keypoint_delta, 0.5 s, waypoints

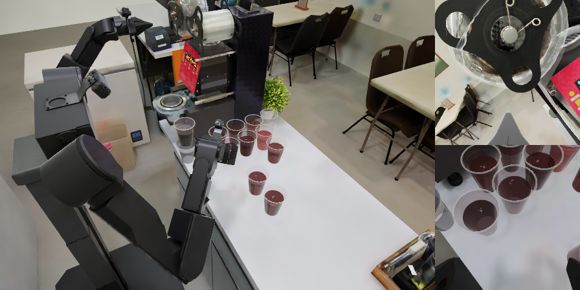R 2 689 743, 18 69 70, 96 2 -27, 99. L -283 394 1204, 95 0 32, 25 61 -76, 0. Camera 882, 0 66 75, 100 0 0

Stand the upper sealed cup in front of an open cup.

R374448591481496498495489521 L500500500
